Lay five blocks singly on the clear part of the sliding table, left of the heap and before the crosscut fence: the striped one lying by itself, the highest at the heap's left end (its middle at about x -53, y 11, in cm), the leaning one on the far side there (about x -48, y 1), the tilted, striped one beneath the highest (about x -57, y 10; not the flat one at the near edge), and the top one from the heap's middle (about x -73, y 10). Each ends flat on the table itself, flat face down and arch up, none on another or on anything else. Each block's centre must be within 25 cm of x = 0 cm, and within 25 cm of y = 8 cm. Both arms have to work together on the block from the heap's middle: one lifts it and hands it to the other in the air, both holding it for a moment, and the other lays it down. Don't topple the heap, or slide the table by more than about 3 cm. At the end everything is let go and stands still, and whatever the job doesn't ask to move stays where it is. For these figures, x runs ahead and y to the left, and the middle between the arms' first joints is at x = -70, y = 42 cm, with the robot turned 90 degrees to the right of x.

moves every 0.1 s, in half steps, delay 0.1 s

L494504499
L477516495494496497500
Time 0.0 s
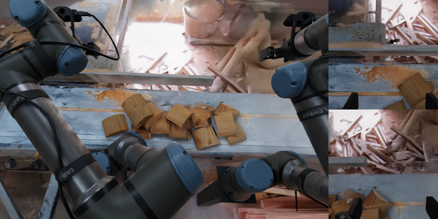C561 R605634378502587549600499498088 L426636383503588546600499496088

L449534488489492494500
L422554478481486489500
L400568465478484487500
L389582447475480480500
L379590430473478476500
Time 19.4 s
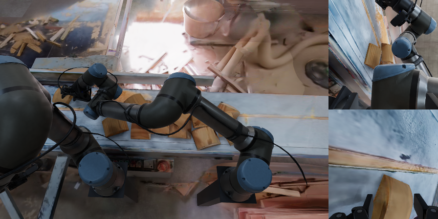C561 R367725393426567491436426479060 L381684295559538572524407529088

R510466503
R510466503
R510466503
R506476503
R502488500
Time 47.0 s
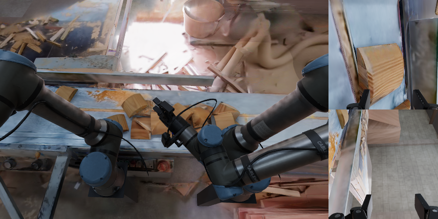C561 R491673354432497573503400499062 L310717385518567572516425565060

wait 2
R501496504500502500500
R502490512502508500500
R504480527502516502500
R508470540500526502500
R514460553497536504500
R520454559497544504500
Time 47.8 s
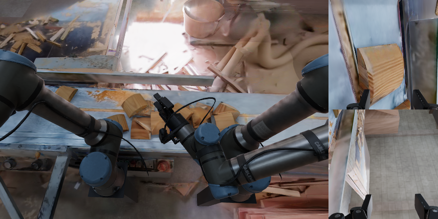C561 R493668361443497582504400498062 L310717385518567572516426565060

R527454567497550506500
R534454568497556506500
R543458567495562505500
R550464562491566505500
R553472554487570506500
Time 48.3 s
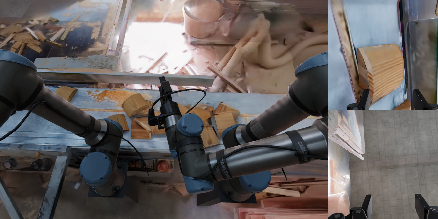C561 R501658376485498599507400499062 L310717385518567572516426565060

R556482545485574506500
R556492531483576506500
R554504518481576507500
R548516505478576509500
R537528493474576510500
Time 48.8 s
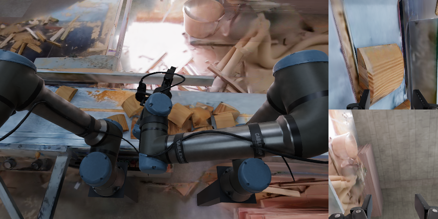C561 R514657382543513589514401507062 L310717385518567572516426565060

R525538481472576512500
R510546473469574516500
R497552467469570518500
R481556465469566518500
R467558463469562520500
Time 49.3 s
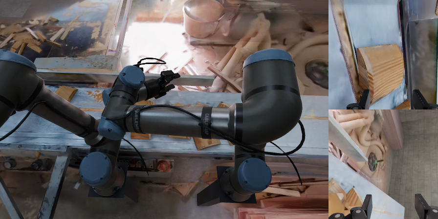C561 R516667376581537546533407517062 L310717385518567572516426565060

R457556465471558520500
R448554470470554522500
R443550475473548520500
R440546481475544521500
R443538486479538519500
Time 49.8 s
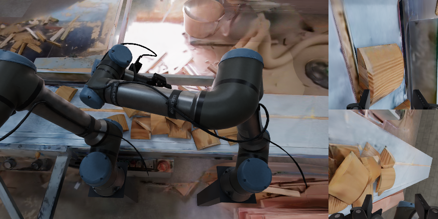C561 R504679370583556500555418519062 L310717385518567572516426565060

R447532490481532517500
R454524493486524514500
R466518497490518511500
R480510499495510507500
R490506501497504504500
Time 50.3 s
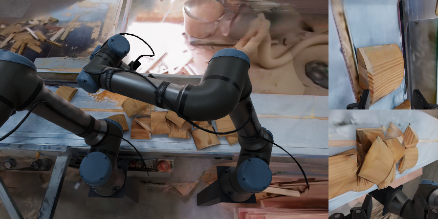C561 R495685368575563479566426515062 L310717385518567572516426565060

R496502501
hold
hold
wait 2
R509520507501508492500
R535570525502524470500
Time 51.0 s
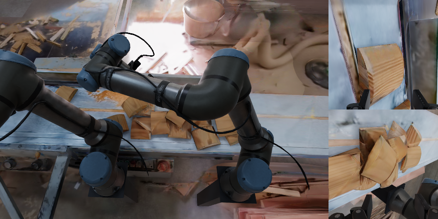C561 R495685369575563478566426515062 L310717385518567572516426565060

R571630543504544444500
R598664551505554426500
R601656541505550428500
R577610526504532446500
R537552509502514474500
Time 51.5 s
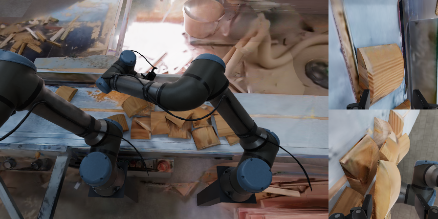C561 R514716378584524451525403496062 L310717385518567572516426565060

R510512501501504494500
hold
hold
hold
hold
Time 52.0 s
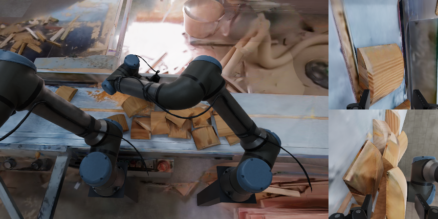C561 R515718378584522450523403495062 L310717385518567572516426565060

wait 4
R507498497500502500486
R513498496502502498486
R519498495502504498487
R513498496
R511500496
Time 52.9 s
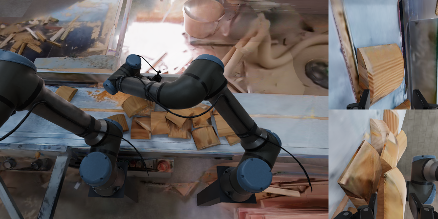C561 R518717377583522448522403494048 L310717385518567572516426565060

R509500493
R511502494
R511500494
R509502495
R509500495
